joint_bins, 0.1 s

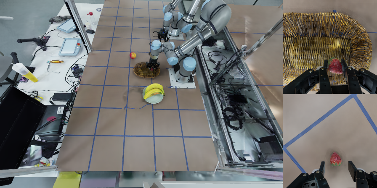R joints 121 -104 147 -135 -90 -24, 175 -111 61, 0 1 -100, 82 -57 -1, 54. L joints -78 -79 -146 -44 90 101, 316 303 57, 1 0 -100, -100 -1 -1, 33. Camera 454 1131 1030, -3 -48 -88, -100 -1 4

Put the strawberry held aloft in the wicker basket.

128 128 128 128 128 128 157 128 128 128 128 128 128 0
